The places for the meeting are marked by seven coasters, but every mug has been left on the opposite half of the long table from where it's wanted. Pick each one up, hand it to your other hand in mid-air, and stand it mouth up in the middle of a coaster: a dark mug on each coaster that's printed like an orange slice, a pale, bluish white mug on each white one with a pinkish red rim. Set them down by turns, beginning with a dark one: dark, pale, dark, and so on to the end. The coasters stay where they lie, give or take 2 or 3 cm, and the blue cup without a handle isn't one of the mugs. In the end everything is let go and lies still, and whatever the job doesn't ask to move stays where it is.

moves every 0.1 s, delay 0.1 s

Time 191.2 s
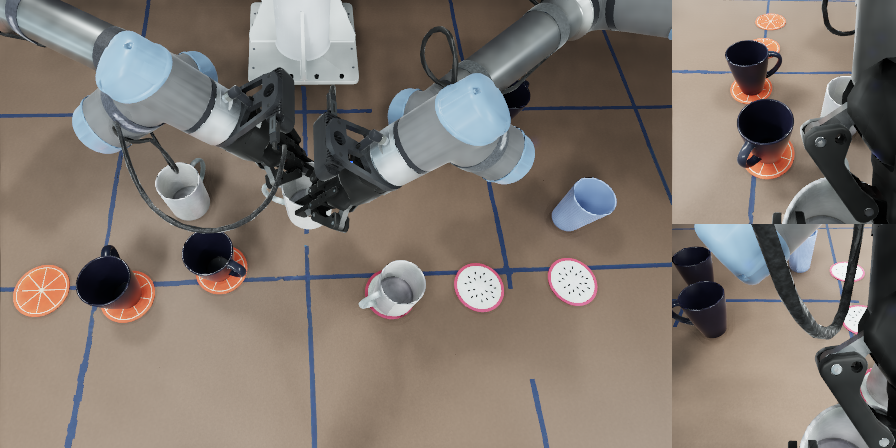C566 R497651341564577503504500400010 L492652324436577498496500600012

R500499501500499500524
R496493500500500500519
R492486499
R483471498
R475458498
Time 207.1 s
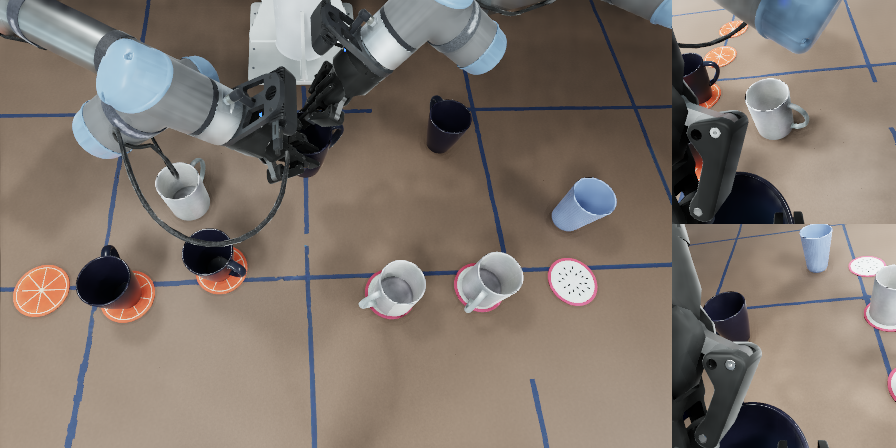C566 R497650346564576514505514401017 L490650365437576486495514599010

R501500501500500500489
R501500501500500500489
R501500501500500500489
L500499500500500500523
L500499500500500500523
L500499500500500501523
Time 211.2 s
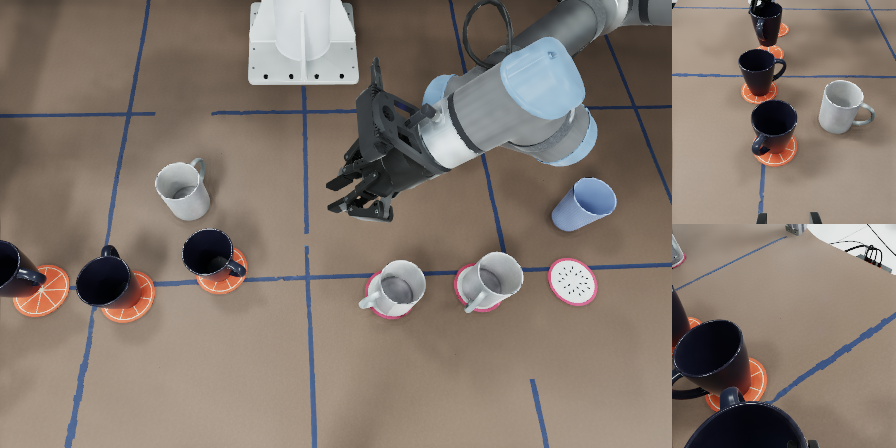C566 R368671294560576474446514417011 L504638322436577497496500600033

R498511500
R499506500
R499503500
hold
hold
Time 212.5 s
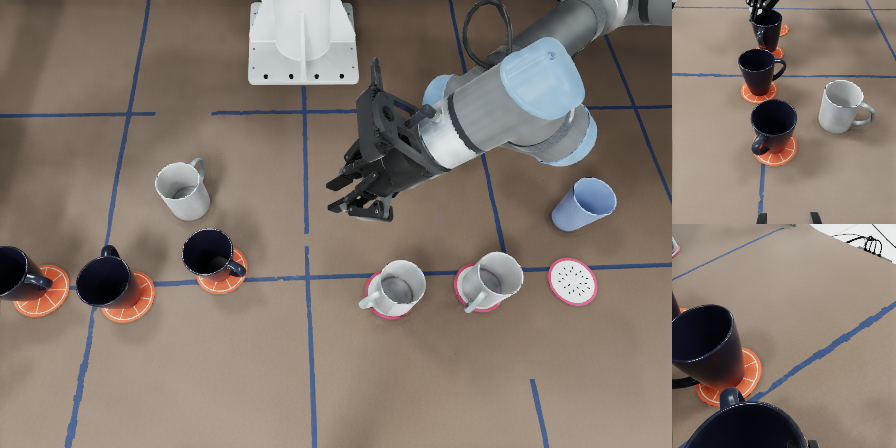C566 R367676294560576473445514417011 L504638322436577497496500600033

R500512499
R500509499500500500524
R500506500500500500524
R500504500500500500524
R500502500500500500524
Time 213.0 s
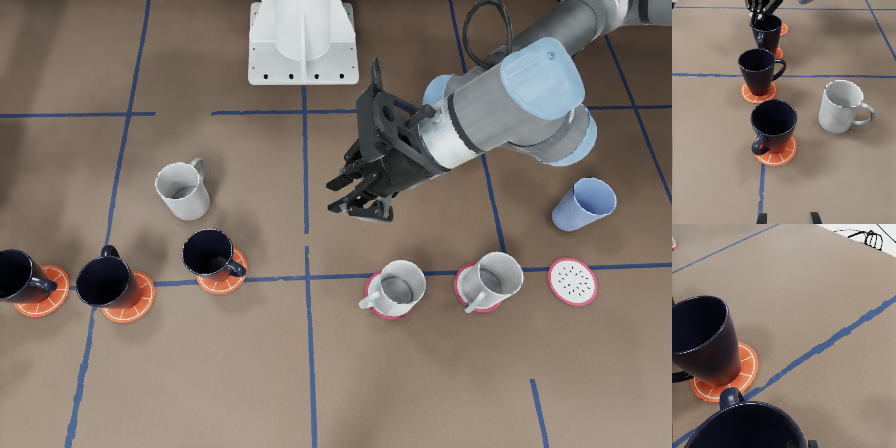C566 R367680294560576473445514417013 L504638322436577497496500600033

R499494500501500500519
R498485501
R497469502
R494455503
R505451512499505501500
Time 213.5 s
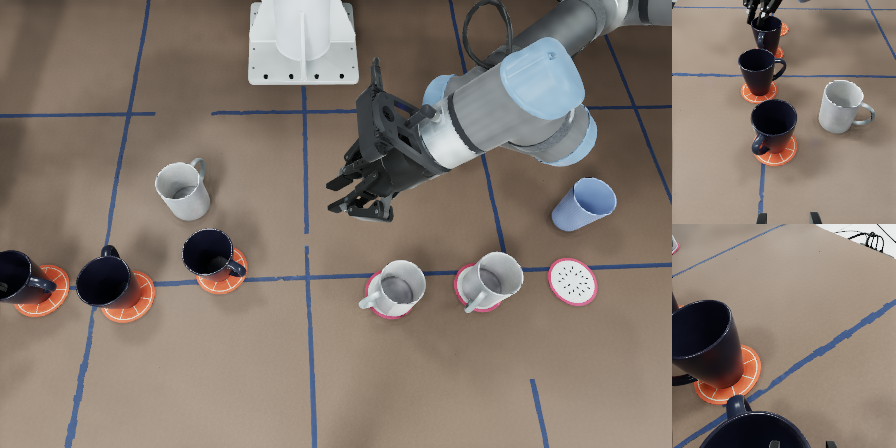C566 R367677294560576474446515417035 L504638322436577497496500600033

R516452521499509502500
R537461536499517503500
R554470549498523503500
R570481561498528504500
R578488568498531504500
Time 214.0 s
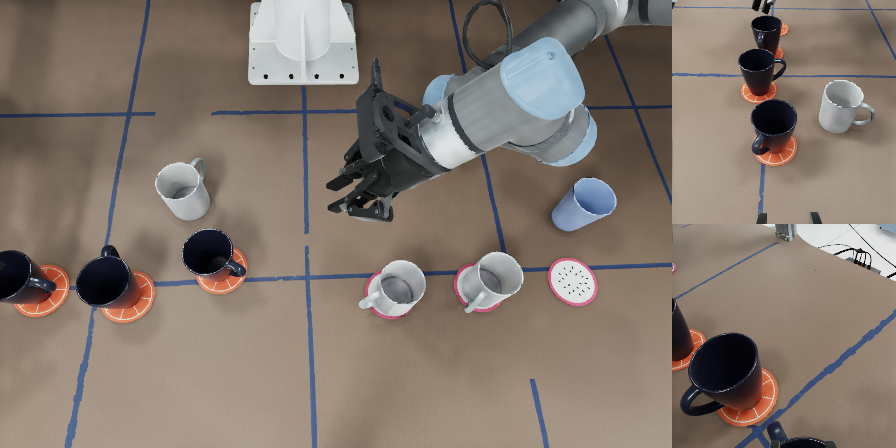C566 R375665301555577466436513424034 L504638322436577497496500600033

R583493572498532504500
R585496573498533504500
R585497574498533504500
R585498574497533504500
R585498575497533505500
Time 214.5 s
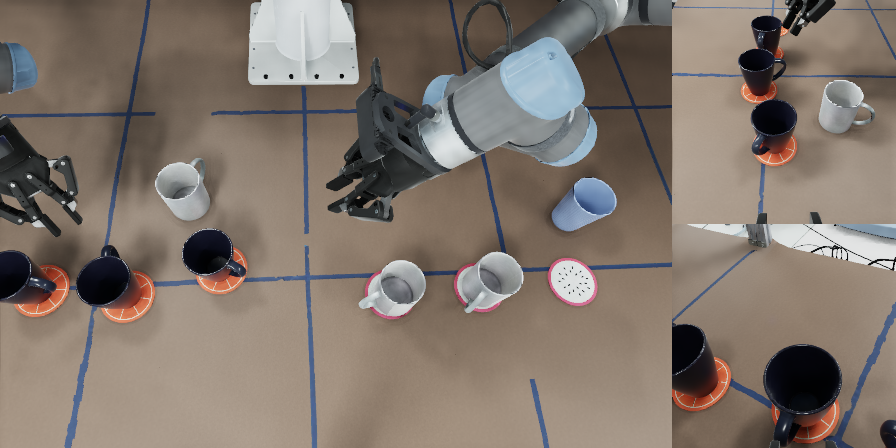C566 R400663322537578449414508450034 L504638322436577497496500600033

R586499575497533505500
R584501574497533505500
R584503573497532504500
R575509566497529504500
R566514558497525503500
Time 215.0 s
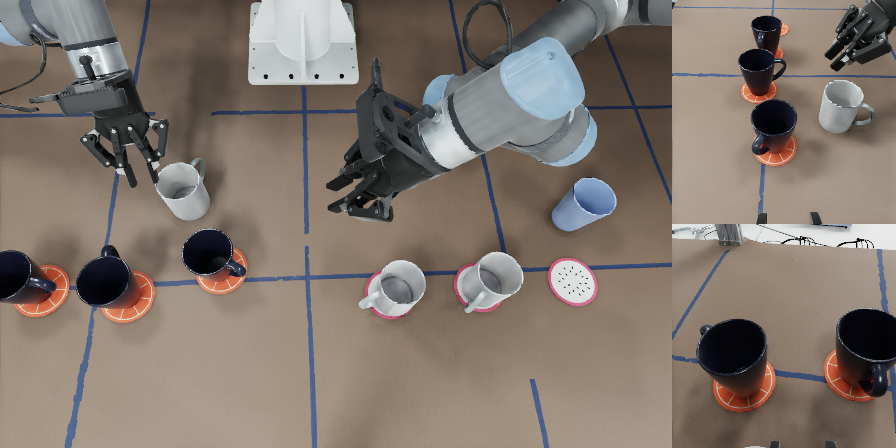C566 R427665343513578439402503483034 L504638322436577497496500600033

R549518544498518502500
R534520531498513502500
R521516519499507501500
R511512510499504501500
R505507505
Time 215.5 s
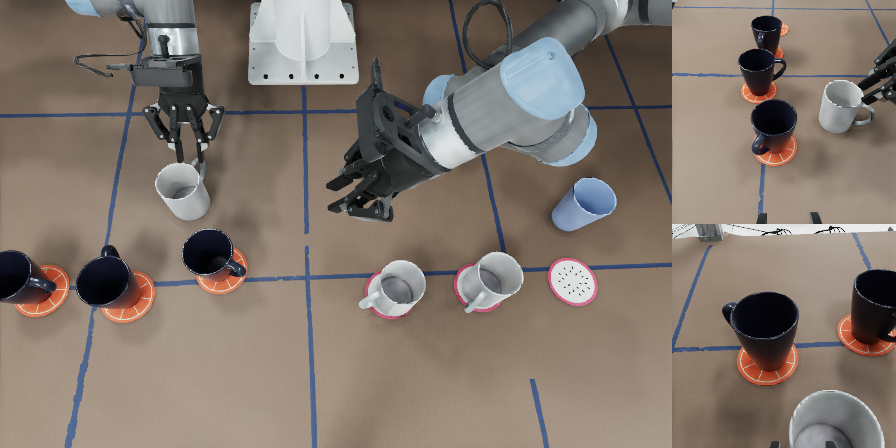C566 R441670356500577436400501501034 L504638322436577497496500600033

R502504502
R500502501
hold
hold
hold
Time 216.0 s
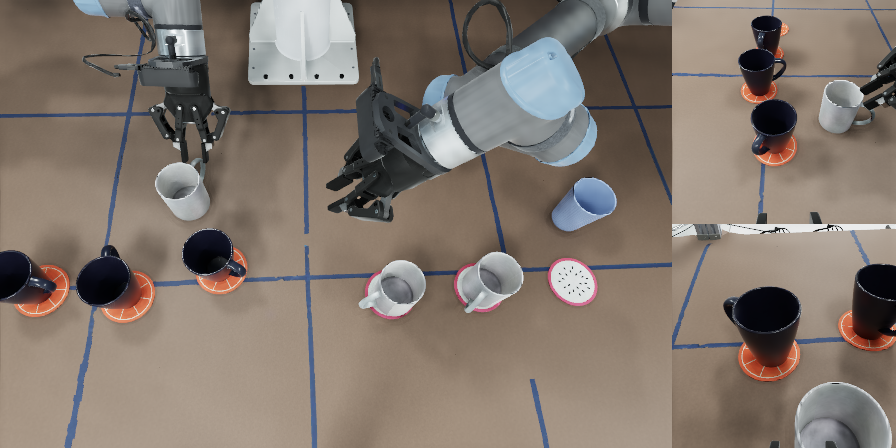C566 R442671357499576436400500502034 L504638322436577497496500600033

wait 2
R500506495
R500513489
R500521482
R500528475
R500528475
R500527476
R500522480
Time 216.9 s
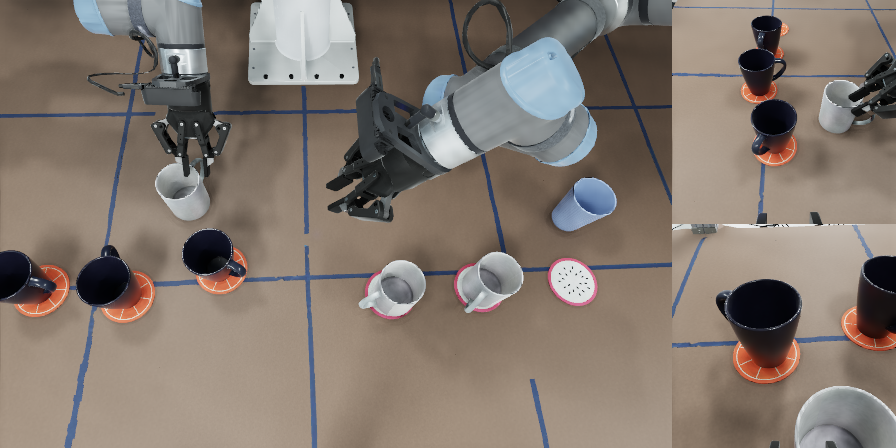C566 R442678352498577436400500502034 L504638322436577497496500600033

R500518483
R500511488500500500466
R500505492500500500466
R500500495500500500466
R500497497
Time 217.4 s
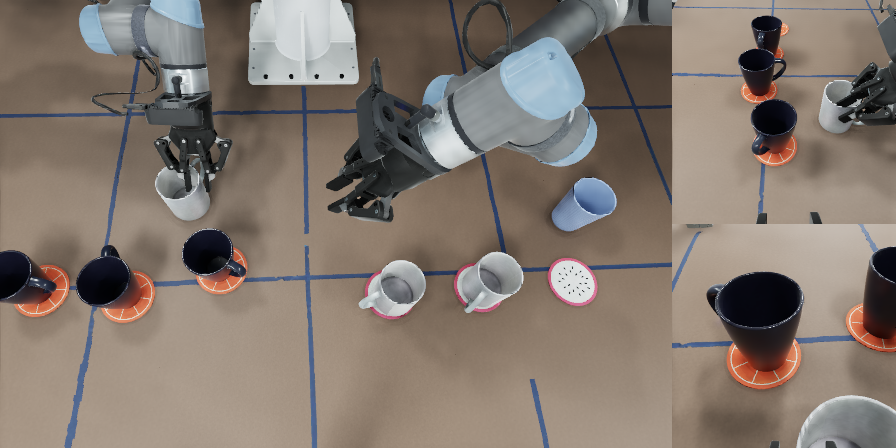C566 R442683348498577436400500502029 L504638322436577497496500600033

R500497498500500500477
R500497499500500500490
R500498499500500500490
R500498499500500499490
R500498499
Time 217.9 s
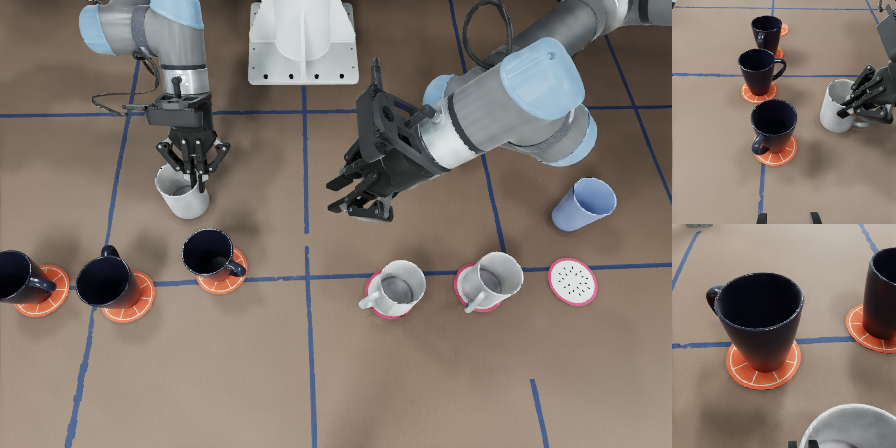C566 R442682347498577436400499502011 L504638322436577497496500600033

R500498499
R500498499
hold
hold
R500493500
R500487500
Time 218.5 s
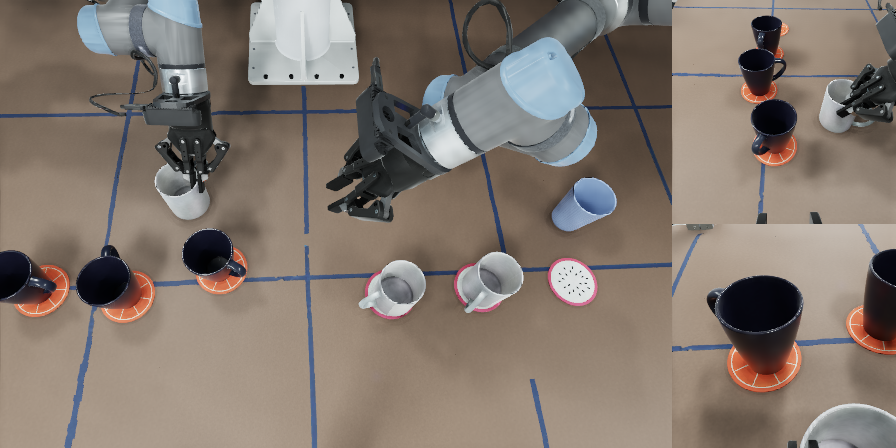C566 R442682347499577436400500502011 L504638322436577497496500600033

R504477500500497501490
R507469499500494501490
R519465497500485501490
R528464496500476501490
R540466494500466500490
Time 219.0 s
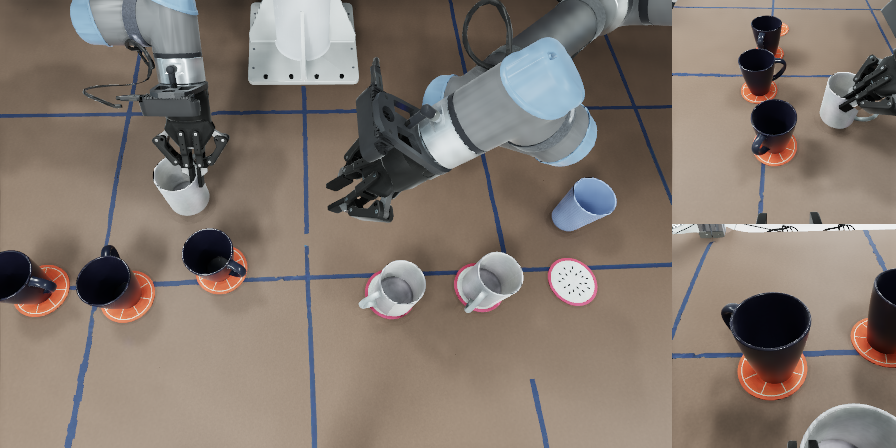C566 R444675347502577436400500497011 L504638322436577497496500600033

R548469493500459500490
R554472492500455500490
R557476492499452500490
R559477492499451500490
R559478492499450500490
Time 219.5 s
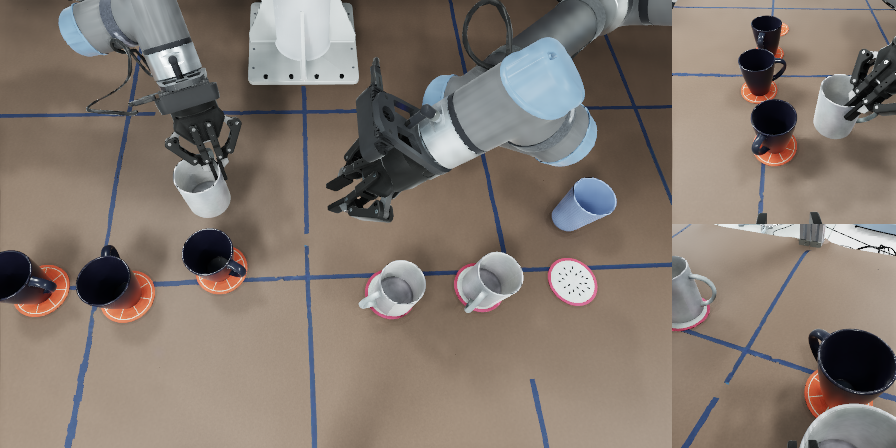C566 R458666344528577443410500457011 L504638322436577497496500600033

R559478492499450500490
R559478492499450500490
R558478493499450500490
R558478493499449500490
R557479493500450499490
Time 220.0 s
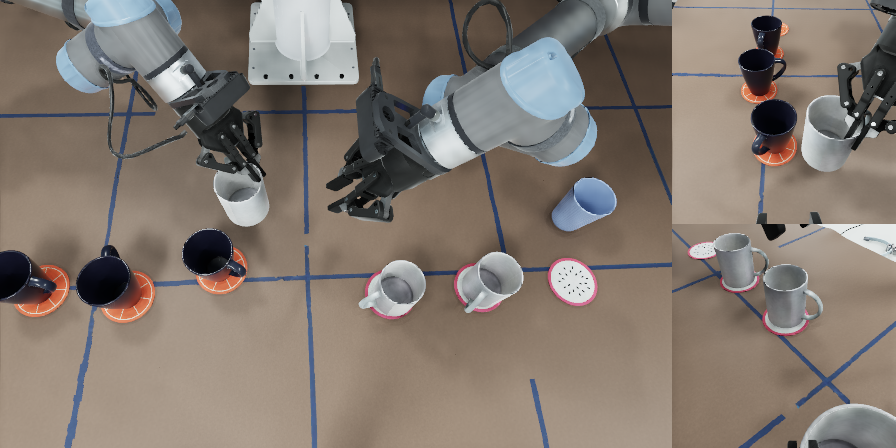C566 R475659342553577464443500418011 L504638322436577497496500600033

R555479493500451499490
R549481494500457499490
R544482494500461500490
R534486495500470500490
R527489496500477500490
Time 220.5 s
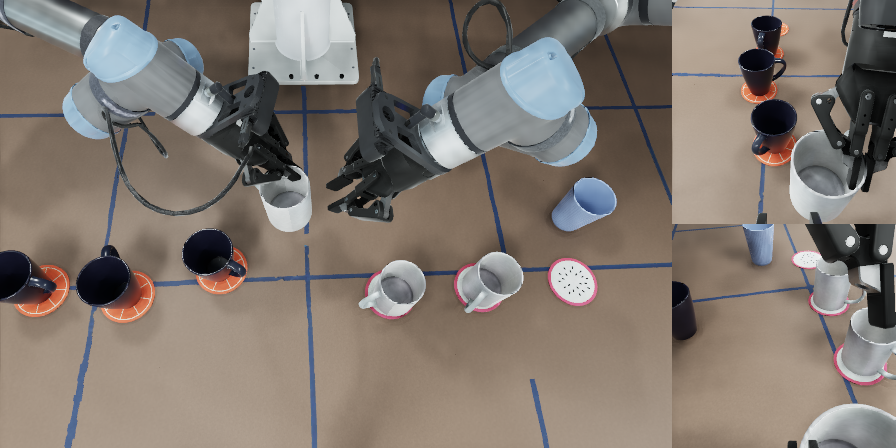C566 R491654340564577493488500401011 L504638322436577497496500600033

R518493497500485500490
R511496498500491500490
R506498499500495500490
R503499500
hold
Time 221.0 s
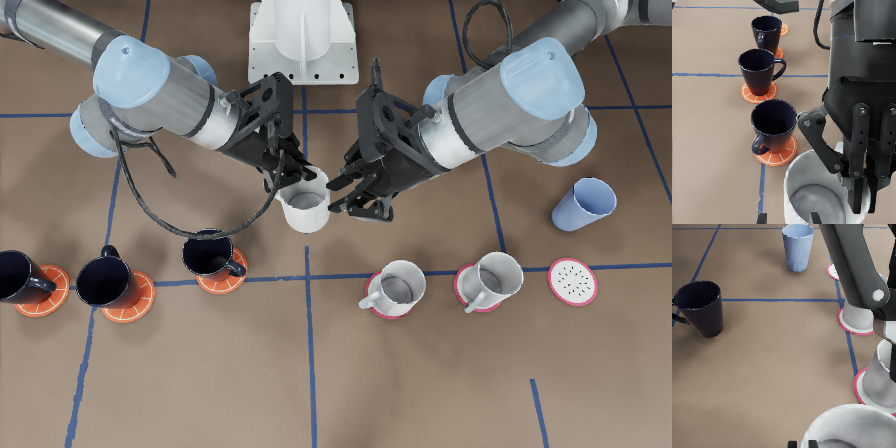C566 R496651339564577503504500400011 L504638322436577497496500600033

hold
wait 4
L495505500
L491510500
L482519500
L474528500
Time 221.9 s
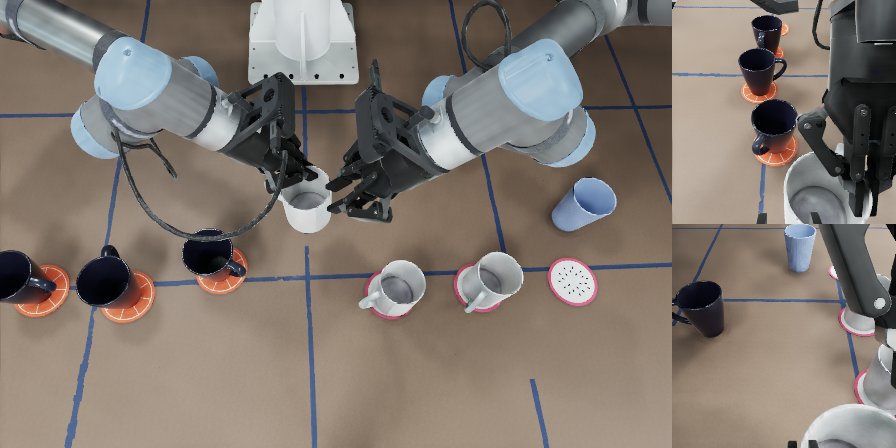C566 R497651339564577503505500400011 L503639322436577497496500600033

L471531500
L471531500
L474527500
L478524500
L482519501
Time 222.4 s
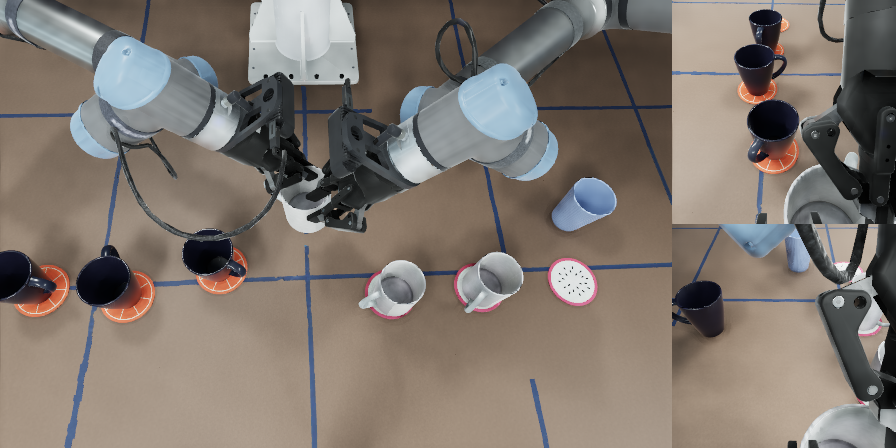C566 R497651339564577503505500400011 L495647322436577497496500600033

L486515501
L490510501500499500466
L494506501500499500466
L497503501500499500466
L498502501
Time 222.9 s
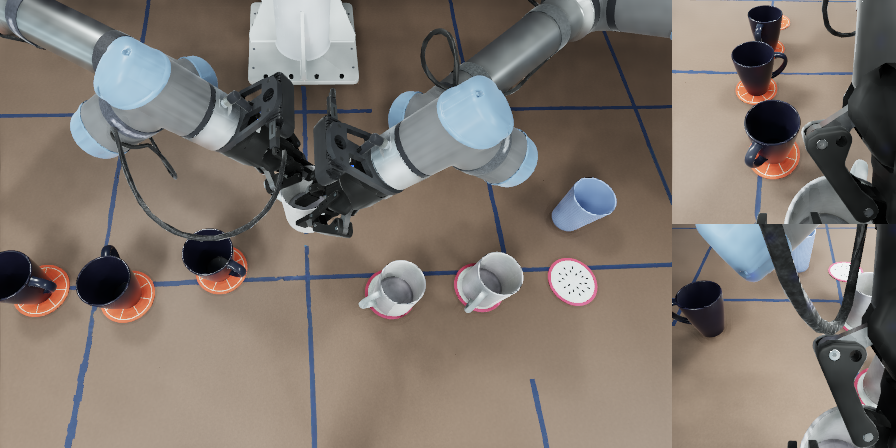C566 R497651339564577503505500400011 L492651322436577497495500600026

L499501501500500500481
L500500500500500500488
L500500500500500500488
L500500500500500500488
R500500500500500500524
R500500500500500500524
